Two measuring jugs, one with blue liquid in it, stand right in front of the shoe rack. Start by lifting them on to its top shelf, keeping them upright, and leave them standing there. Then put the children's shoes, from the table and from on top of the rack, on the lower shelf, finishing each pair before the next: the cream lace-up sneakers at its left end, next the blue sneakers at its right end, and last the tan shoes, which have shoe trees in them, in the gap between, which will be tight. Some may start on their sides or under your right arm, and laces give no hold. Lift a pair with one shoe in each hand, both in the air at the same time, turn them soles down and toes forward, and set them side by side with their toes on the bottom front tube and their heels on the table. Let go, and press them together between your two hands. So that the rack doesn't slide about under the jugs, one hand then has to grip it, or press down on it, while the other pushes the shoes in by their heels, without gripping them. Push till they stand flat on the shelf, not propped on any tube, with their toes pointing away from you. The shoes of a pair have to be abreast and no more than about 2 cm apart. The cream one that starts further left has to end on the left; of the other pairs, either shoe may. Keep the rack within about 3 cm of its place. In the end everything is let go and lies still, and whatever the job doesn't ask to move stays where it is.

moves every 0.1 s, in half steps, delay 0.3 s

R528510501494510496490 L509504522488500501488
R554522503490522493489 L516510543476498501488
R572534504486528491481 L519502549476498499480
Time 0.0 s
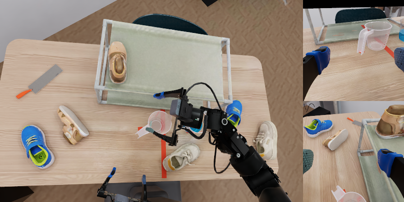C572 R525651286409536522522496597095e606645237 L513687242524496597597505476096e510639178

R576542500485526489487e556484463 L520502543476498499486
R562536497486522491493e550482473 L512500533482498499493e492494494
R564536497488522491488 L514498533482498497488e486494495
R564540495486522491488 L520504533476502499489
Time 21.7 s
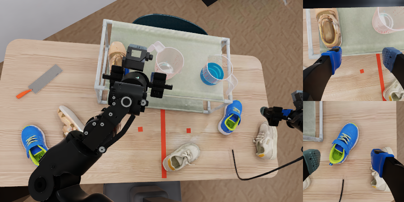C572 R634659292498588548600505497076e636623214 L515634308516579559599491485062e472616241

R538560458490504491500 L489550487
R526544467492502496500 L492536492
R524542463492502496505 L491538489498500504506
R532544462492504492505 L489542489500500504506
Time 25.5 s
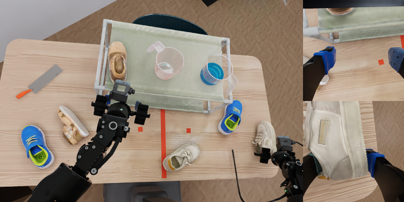C572 R662707261524591535597480485055e628634205 L505663297510582556598500483079e468623224

R498478508
R500462508
R506464506
R510468503
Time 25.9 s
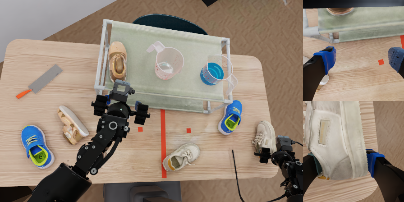C572 R661707261524591534597481484054e628633205 L505663297510582556598500483079e468623224

R506472500
R508470504
R508474502
R508478502
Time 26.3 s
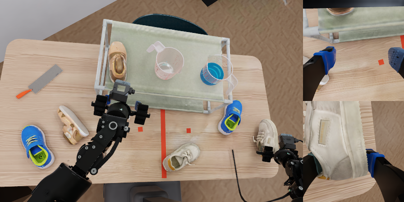C572 R660702262523591534597482485054e629631203 L505663297510582556598500483079e468623224

R506480502
R506480502
R506478504
R506484502
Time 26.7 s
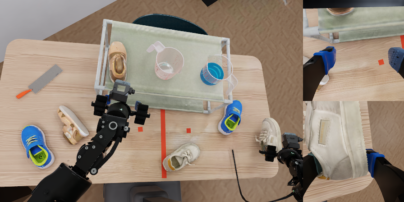C572 R661698262523591534597481485054e631629202 L505663297510582556598500483079e468623224

R506490502
R506494500
R506494502
R506494502
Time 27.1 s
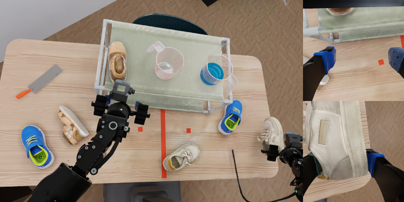C572 R661696263523591534597481485054e631628201 L505663297510582556598500483079e468623224

R504494502
R504496502
hold
hold
hold
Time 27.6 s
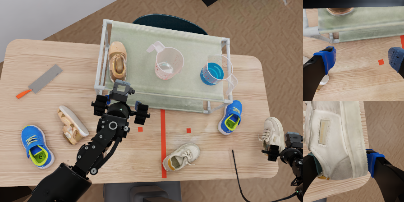C572 R661695263524591534597481485054e631628201 L505663297510582556598500483079e468623224

hold
R490500503507508512490
R478502505513518523490
R472504505512524529490
R468510500512524531490
R468508506514522529490
R468506508514522529490
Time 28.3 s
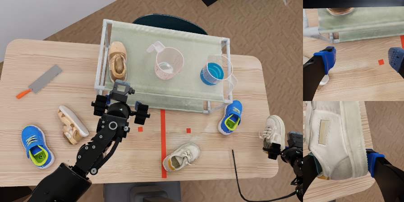C572 R660694264518591538597491477054e631629200 L505663297510582556598500483079e468623224

R466506508514524531490
R468506508514524531490
R468506508514522531490
R468506508514522529490
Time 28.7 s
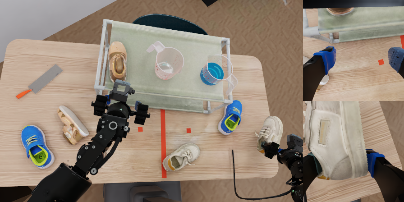C572 R654696264506590544592512462054e627632199 L505663297510582556598500483079e468623224

R468506508516524529490
R466506508516524531490
R468504506514524531490
R470502506514524531490
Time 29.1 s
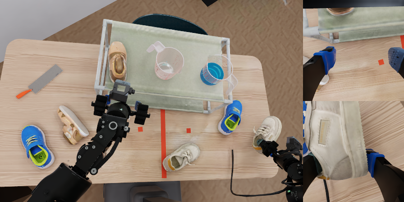C572 R648696266497585552581533451054e624636197 L505663297510582556598500483079e468623224

R470502506514522531490e450536501
R468502508516522531490e444540505
R465500512520526533490
R463500510518524533490
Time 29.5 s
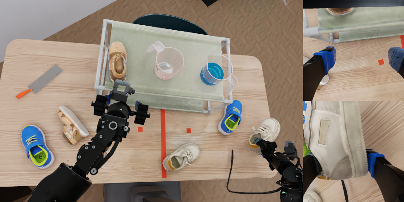C572 R643697267490579560563552443054e618640196 L505663297510582556598500483079e468623224

R468502506516522531490
R470500506516522531490e441530515
R468502506516522531490e435532521
R467502512518526533490 Le504510496
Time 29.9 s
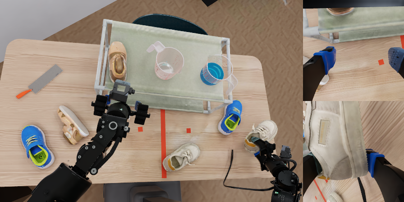C572 R638697268486569571542569441054e610645196 L505663297510582556598500483079e468623224

R467516512516520529490 Le504510496
R474528509513516523490
R482534507507508512490e472516539 L521512485498508500500
R490532507506502506490e480514543 L535520474498516502500
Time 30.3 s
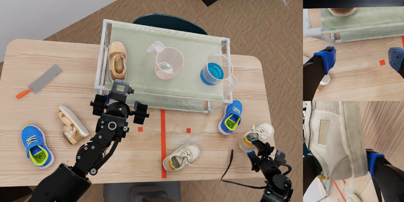C572 R633698269485558580516581444054e600650199 L504663297509582557599501483079e468623224

R491514514506502504514 L548530462496522502505
R491502514504500504514 L552532459496524502505
R507494488504500502520 L552532457496524502505
R520492465502500500509 L554532455496524502500
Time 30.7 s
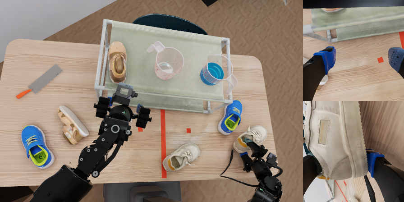C572 R632705268485556582510583445055e597652204 L509666294513583555597501475081e469624223

R529490449498500498513e502498492 L552532455496524502500
R531492444496498498509e502498494 L554532455496526502500
R524472461498500498505 L552530457496526502500
R511456475496498498500 L552530455496524500500
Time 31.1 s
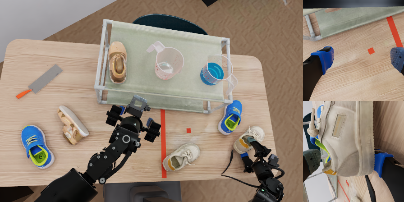C572 R634703266485554583509584447076e597652204 L518671286519584551592502462086e470626222

R503468486489494487500 L550530455496524500500
R492492492479490481500 L551530453494524500500
R486504499475488479500e484502497 L552528455496524500500
R486506503475486479500e486502499 L552528455496524500500
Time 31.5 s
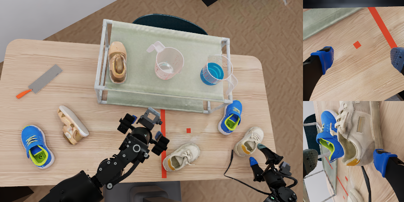C572 R640695259487558581514582444083e597651201 L528678277527586544583502445086e472629222

R485504509479488481500 L551530453496524500505
R483502513479488479500 L551528453496524502505
R481500515477486479506 L549530453496524502500
R477496519477486479506 L551528453496524500500
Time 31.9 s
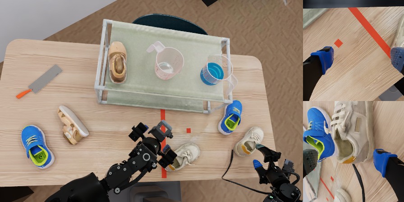C572 R640696258492571570529569433083e595651200 L537683269532587538574501433087e474632222

R479494519479488479500 L546526454498522500500e527528489
R479494517483488481500 L542522460498520500500e527528487
R479496515487490485500 L534518466496514500500
R483498511489492489500e506496492 L525514473496510502500
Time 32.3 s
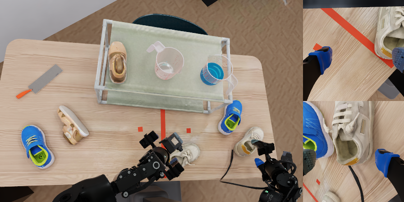C572 R638696261500582557544551426088e595651199 L546688260537588530562500422090e478636223

R486500507490494491500e508496492 L521512479498510502500
R490500503490492491500 L519510483500510500500
R492502500492494494500 L515508487500508500500e515514485
R492502502494496496500 L513506489e515514481
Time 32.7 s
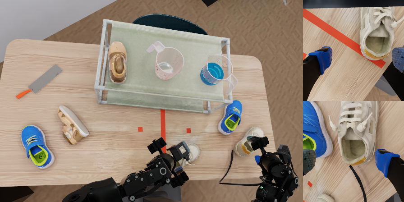C572 R635694264507587549553539424088e595651199 L552692254540588524554499416090e482640221

R492502500492496496500 L513506489498502500500
R492500502492496496500 L511506489498504500500
R492500502494496496500 L508506492500504502500
R492500502496496498500 L508504494
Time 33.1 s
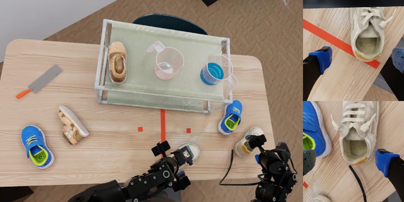C572 R635694264510589545556533424088e596651199 L555693251541588521549498413090e484641220

R494502502 L506504496
R494502502 Le507506488
R494502500 Le505504488
R494504500
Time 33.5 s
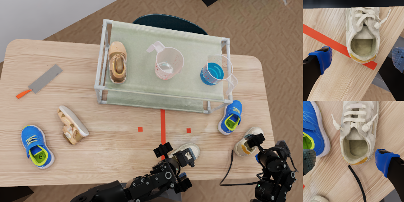C572 R635694265512589544558530424088e596651199 L556694250542589521548498412090e485642220

R496502500
hold
hold
hold
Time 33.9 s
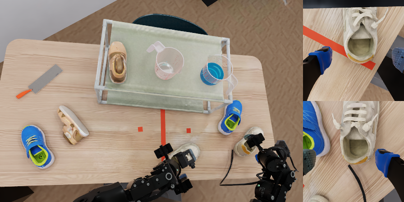C572 R634694265511590543558529424088e596651199 L557694249542589520547498412090e486643219

hold
R506522500496494494500 L504520500498502500500
R512542501493486488500 L508542498494504498500
R512556503491486489506 L512554501492502500500
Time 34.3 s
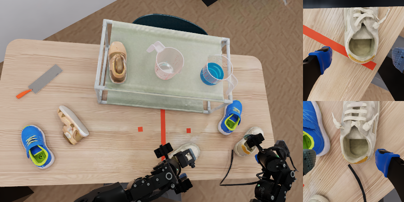C572 R634694265511590543558529424088e596651199 L557694249541589521547498412090e486643219

R512554509494490492506 L514556503
R509544511498496496500 L516546501
R507536510 L512536503
R505518510500498498460 L508518502500502498460e516508493
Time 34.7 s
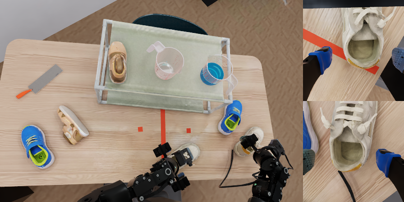C572 R636703264514591539565521427092e598651200 L557703249541590517547495412090e489645219

R502504508500498498460 L504506502500502498460e509506490
R504496506502500498460 L504498502500498498460
R504496506502500500460 L502500498500500500460
R504496506502500500460 L502498498500500500460
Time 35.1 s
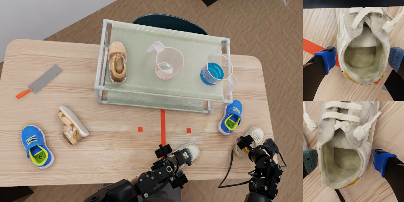C572 R636709265515591538567519428065e598651203 L559709250542590516545495411064e493646219

R504496506502500500460 L504498498500500498460
R494476502 L498478502
R484458499 L490460505
R474436495 L487434515
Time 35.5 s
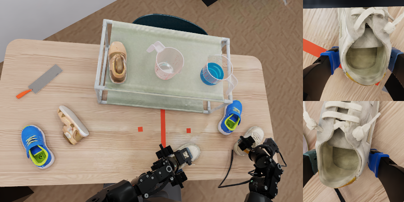C572 R637709265514592538567519428065e598651203 L559709250542589516546495411064e493647218

R467432484 L477428523
R479456487 L485450521
R492486492 L491478516
R498504492 L494496506
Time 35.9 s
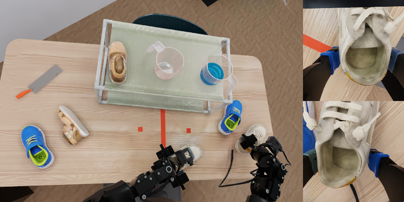C572 R633700266513591539567520429065e597651201 L558701249542590514545492411064e490645218

R500504492 L498496506
R500504494 L500496506
R500502494 L500496506
R500502496 L500496506
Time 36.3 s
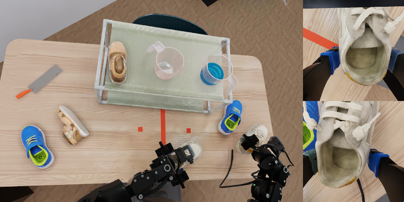C572 R631696265514591540568521429065e596650198 L557697251542590515545493411064e488644219

L500498504
hold
hold
hold
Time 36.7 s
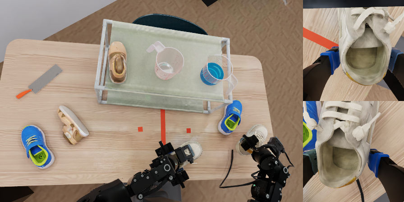C572 R631696265514591539567520429065e596650198 L557696251542589515545494411064e488644219

R476486493504488500490 L475500515500488500490
R453474485508474500490 L450500529502476498490
R439470483508468502490 L430502536502470500490
R437474481506468504490 L426506530500470500490
R449478485506474502490 L441506523500476500490
R449478487506474502490e510478462 L439506523500476500490
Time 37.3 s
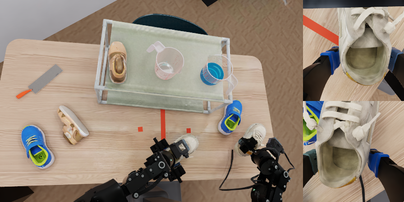C572 R625692263509589544576523439065e595649193 L549695257541588523556495418064e484642218

R442478491506472502490e514476465 L435508527498474500490
R446480491504470500490 L435508527500474502490
R446478495506472500490 L433510526500474502490
R440476499506470502490 L433510524500474500490
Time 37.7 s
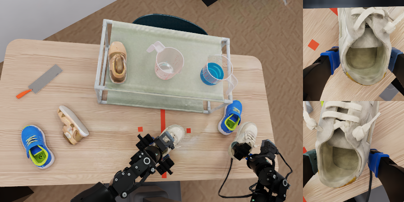C572 R616688261500587549583527452065e594646187 L540695263539587530568494427064e480639215

R442478501506472502490 L435510525500476500490
R436482505504472502490 L433510524500474502490
R429482508506470502490e518494499 L431510526500472500490
R433482510506472504490e520496501 L439510523500474500490
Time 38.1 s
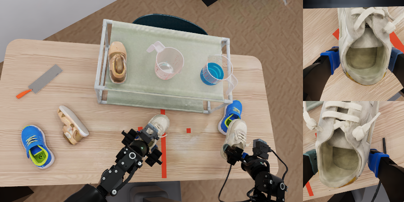C572 R606684260490586551591529469065e595643183 L528696270534586538580494440064e476635213

R437486515504472502490 L439512519500476500490
R433488522502472500490 L439512517500474500490
R430486530506472502490 L439510519500474500490e503502488
R430486538508474502490 L441512519500474500490e507506490
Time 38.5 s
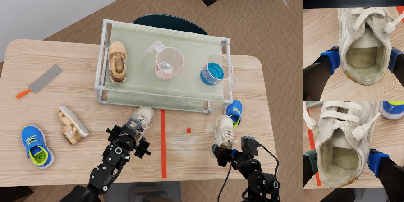C572 R593681261479584550594531487065e597643183 L516697276528585544589494455064e474634212

R430492540504476500490 L443516517500474500490
R428494544504476500490 L449518517500474498490
R452492534504486502490 L467512510500484498490
R452494534504486502490 L478516509500490498490
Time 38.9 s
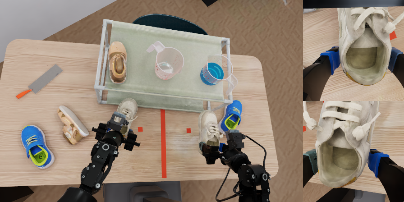C572 R580680265471584546595531503065e598646188 L504698281519585550596495471064e474633211

R440500535502484502490 L479524511500490498490
R422502540504478504490 L475530515500488500490
R446496531504486502490 L485518511500492500490
R448500527504488502490 L498514508
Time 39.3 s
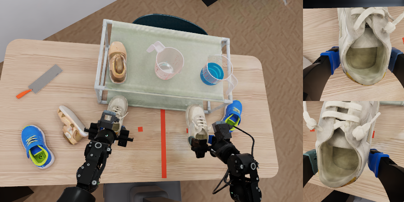C572 R571681271467584542594530513065e596650196 L497701283515584552598494482064e475634211

R438508529504486502490e494510546 L502518504
R422514530502482504490e493508556 L502524502
R449506523504486500490 L502518500
R453510522504490500490 L506510500500502500514
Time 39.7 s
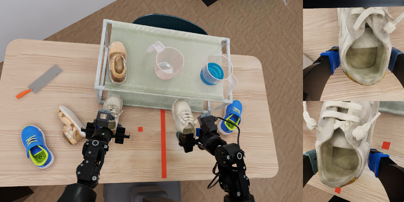C572 R560682276462584539592531523065e593652204 L494704285512584553599494487064e477636212

R441522521504490500490 L504504500500502500514
R425530516502488502490 L504504498500502500512
R445516513502492502490e494500536 L504506494
R447516511502492502490e498500538 L503486490
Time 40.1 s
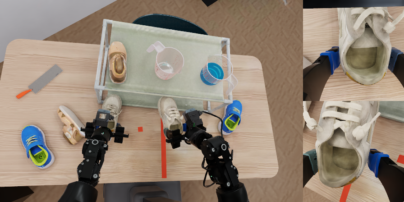C572 R550686279459584537590531530065e591653211 L493706286512584554599494487070e478637213

R447528515504490500490 L503466488
R441540513502492498490 L499452488
R451522509502494500490 L489468489
R449524513502494502490e486496537 L480482493496502496492
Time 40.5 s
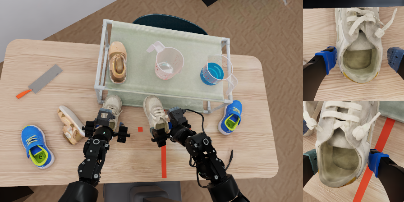C572 R539692281456583535588532535065e588654216 L495704286513583554599494486076e478637213

R449536519504494502490e481492547 L474488497494502492492
R457536516502494498490 L468488502496500494495
R471524514 L451498511496500494474
R477518513 L433506522499502490475
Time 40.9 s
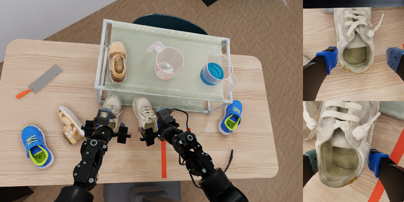C572 R530699282455583534587532538065e584653221 L495698285517583553598490484071e474634211

R485510509e503494524 L441504521500498496486
R492500506502498502514e511496523 L456510528500496498475
R499494510506496500514 L472520533500500492476
R507478510504498498512 L482536535498498492467
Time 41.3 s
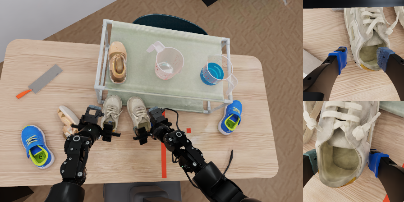C572 R525707283455584532587532537065e581652226 L485699286523584550597484483044e474633215

R508466502 L502540534500500494479
R506466500 L514532529500500494492
R506472498e528498509 L511516519
R508478492e529498512 L506502508
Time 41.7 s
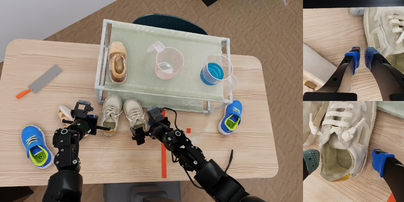C572 R524703284454582533586532539077e582652228 L481703291527583550596480482005e476634221

R510478499
R510478505
R506484502 L498502498
R504486500 L498502498
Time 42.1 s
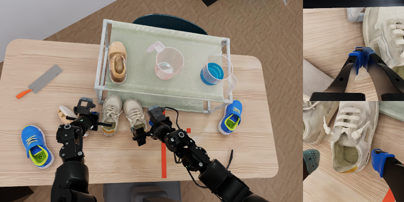C572 R525698283454582533586532539077e586652229 L482706294528582550596478482000e480636226

R504486500 L498502498
R504484500e517496513
R506490500e519494515
R506496504
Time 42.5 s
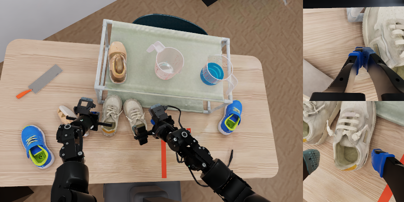C572 R525694283454582533586532539077e588652229 L482706294528582550596478482000e480636226

R506500504
R504500502
R504500502
hold
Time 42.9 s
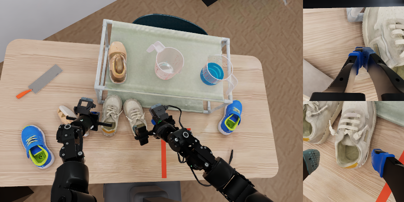C572 R525692283454582533586532540077e589651231 L482706294528582550596478482000e480636226

hold
hold
hold
hold
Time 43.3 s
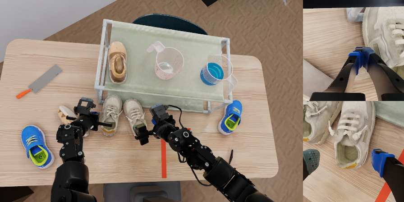C572 R526692283454582534586531540077e590651231 L482706294528582550596478482000e480636226

R515510511508500502481 L498504498498510506500
R533518522516498503481 L498508496493522512500
R547530525516498501470 L500508502493520512500
R553536523512500501480 L502506508497516510500
R543540518510500499470 L506510506498512506500
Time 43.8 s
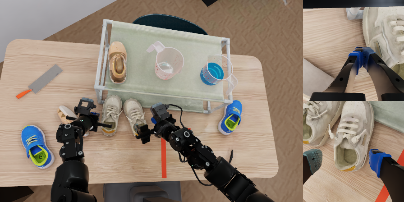C572 R527692285453580537585531542065e591651231 L482707293528584547595480478000e480636227

R535542516510500499480 L506512502498510506500
R510552507510498497476 L506514504500508504500
R494562502508498494485 L508514504500508502500
R480566493504496496486 L508520502
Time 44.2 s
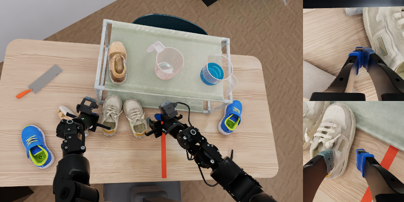C572 R534697291451575545584527547027e594651230 L482709293527587541594485469000e481636231

R474564495502496498495 L510522505500504502500
R466538498 L518516503
R454510500 L524504505
R448490503 L524498505
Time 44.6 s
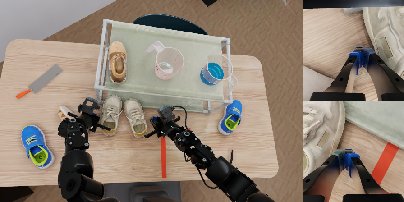C572 R535710291453573549585522549000e590651231 L482713293527588539593487465000e484636234

R452492501 L516502495
R452494501 L518502495
R444490501 L522502495e492498494
R456488502 L520502497e494496498
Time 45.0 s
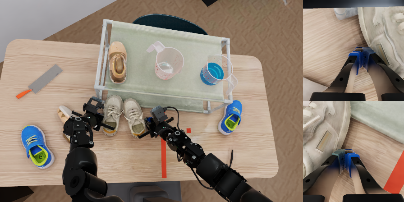C572 R529713291454574549585521548000e583650234 L485714294526588539592489464000e485637236

R472488501e491494512 L512502497
R482488501502498506500e500496508 L508498500
R484488501504494504500 L510498501
R494488502504496504500 L502498502
